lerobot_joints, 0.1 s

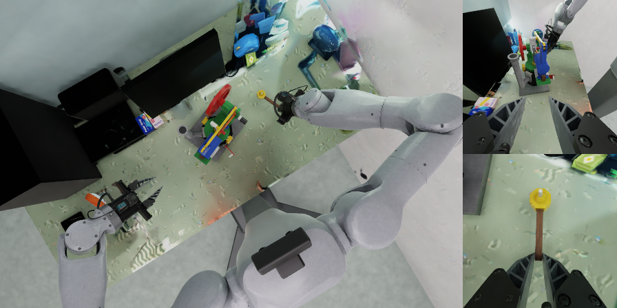R joints 2 -17 -47 -110 91 25 -15, 351 -276 47, 32 15 -94, 43 -90 0, 9. L joints 62 7 -38 -108 -57 -6 -56, 315 231 249, 17 -80 -58, -98 -21 0, 34. Camera 247 5 1154, 4 -2 -100, -50 -87 0
{"right_j1.pos": 2.1, "right_j2.pos": -17.0, "right_j3.pos": -46.8, "right_j4.pos": -110.1, "right_j5.pos": 91.0, "right_j6.pos": 25.1, "right_j7.pos": -14.8, "right_grip.pos": 11, "left_j1.pos": 61.6, "left_j2.pos": 6.7, "left_j3.pos": -38.0, "left_j4.pos": -108.1, "left_j5.pos": -57.2, "left_j6.pos": -6.4, "left_j7.pos": -56.1, "left_grip.pos": 41}

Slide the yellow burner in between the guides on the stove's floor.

{"right_j1.pos": 3.8, "right_j2.pos": -22.1, "right_j3.pos": -51.4, "right_j4.pos": -117.0, "right_j5.pos": 95.2, "right_j6.pos": 17.8, "right_j7.pos": -22.3, "right_grip.pos": 0, "left_j1.pos": 61.6, "left_j2.pos": 6.7, "left_j3.pos": -38.0, "left_j4.pos": -108.1, "left_j5.pos": -57.2, "left_j6.pos": -6.4, "left_j7.pos": -56.1, "left_grip.pos": 42}
